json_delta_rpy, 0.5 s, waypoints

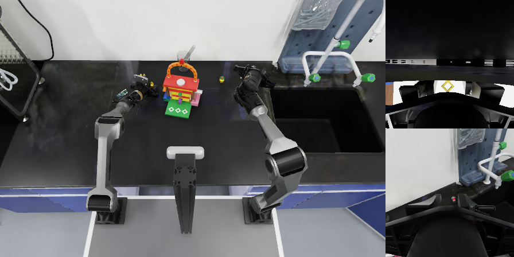R 464 -289 342, 82 -40 -41, -48 -87 -10, 30. L 662 190 16, 82 -39 -42, 42 91 -3, 40. Camera -199 -12 1038, 50 -2 -87, -1 -100 2

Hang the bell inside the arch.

{"right": {"position": {"x": 0.0, "y": 0.0, "z": 0.2}, "grip": 0.35}, "left": {"position": {"x": 0.3, "y": -2.7, "z": -2.3}, "rotation": {"roll": 0.8, "pitch": -0.4, "yaw": -0.8}, "grip": 0.00}}
